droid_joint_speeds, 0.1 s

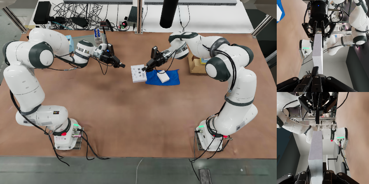R joints 31 32 -5 -109 84 82 -53, 360 -26 261, -60 80 0, 0 0 -100, 25. L joints 2 27 -20 -120 -75 91 55, 393 118 264, -46 -89 0, 0 0 100, 0. Camera -204 25 1159, 40 -2 -91, 1 -100 2

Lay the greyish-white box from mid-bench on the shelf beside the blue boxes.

[0.00, 0.00, 0.00, 0.00, 0.00, 0.00, 0.00, 1.00, -0.04, 0.00, -0.07, -0.04, -0.07, 0.09, 0.03, 0.53]
